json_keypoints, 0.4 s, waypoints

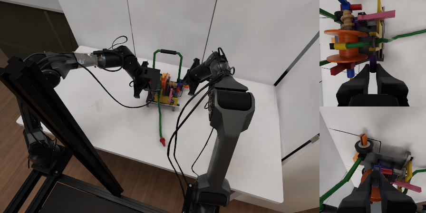R 447 -137 144, 25 47 -85, -94 -8 -32, 15. L 365 18 144, 27 -21 -94, -96 -7 -26, 12. Camera -159 -195 799, 55 16 -82, 29 -96 0
{"right": {"points": [416.6, -193.1, 245.6, 463.4, -135.8, 149.5, 430.5, -138.5, 138.2]}, "left": {"points": [333.5, 43.8, 256.5, 349.8, 17.2, 139.5, 381.0, 19.4, 147.9]}}

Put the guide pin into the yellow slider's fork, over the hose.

{"right": {"points": [416.5, -193.1, 245.8, 456.4, -136.4, 147.3, 437.5, -138.0, 140.8]}, "left": {"points": [334.1, 33.4, 254.5, 356.2, 6.7, 139.2, 375.5, 8.1, 144.3]}}
